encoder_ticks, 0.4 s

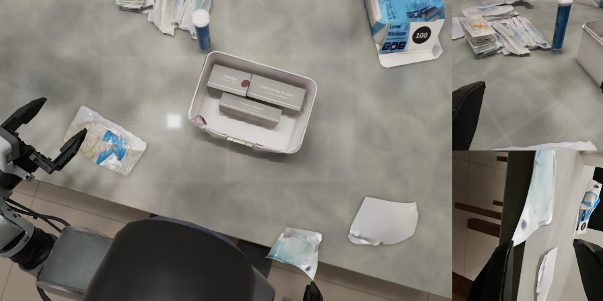R joints 62 -28 -8 1 -91 -25 -58, -9 -231 34, 85 29 -44, 41 15 90, 40. L joints 11 18 79 -41 -23 51 -82, 158 288 172, 91 -32 -25, -32 -95 3, 82. Camera 157 4 695, 7 2 -100, 31 -95 0
2750,1727,1962,2063,1011,1764,1386,40,2170,2256,2942,1580,1790,2626,1120,82

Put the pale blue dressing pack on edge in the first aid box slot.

2677,1782,1993,2157,1006,1787,1350,40,2170,2256,2942,1580,1790,2626,1120,82
